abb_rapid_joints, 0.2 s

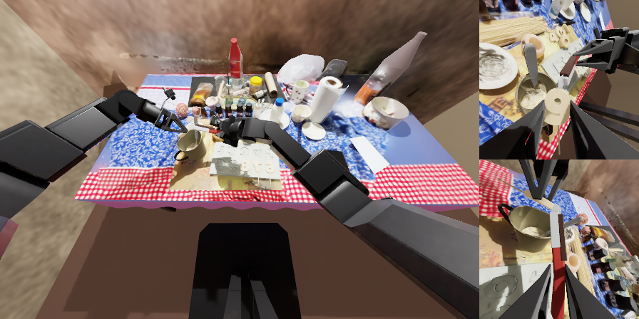R joints -33 7 44 -82 -6 36 32, 582 113 132, 42 74 -52, 89 -21 41, 21. L joints 47 -49 -56 73 100 -29 -70, 571 243 160, -1 -70 -71, -60 -57 57, 37. Torso joints 60. Base. Camera 217 28 546, 50 0 -87, 0 -100 0
T_ROB_R: MoveAbsJ [-33.2,6.5,43.6,-81.6,-5.8,35.8,32.2], vmax, fine, tool0;
T_ROB_R: g_MoveTo 20.8;
T_ROB_L: MoveAbsJ [47.0,-49.4,-55.6,73.2,99.8,-28.5,-70.4], vmax, fine, tool0;
T_ROB_L: g_MoveTo 37.3;
Set_torso [60.0];
Set_base [0.0,0.0,0.0];

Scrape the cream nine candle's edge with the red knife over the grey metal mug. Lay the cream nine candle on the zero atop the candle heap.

T_ROB_R: MoveAbsJ [-33.0,6.7,43.5,-81.7,-6.0,36.2,31.9], vmax, fine, tool0;
T_ROB_R: g_MoveTo 0.0;
T_ROB_L: MoveAbsJ [47.0,-49.4,-55.6,73.2,99.8,-28.5,-70.3], vmax, fine, tool0;
T_ROB_L: g_MoveTo 0.0;
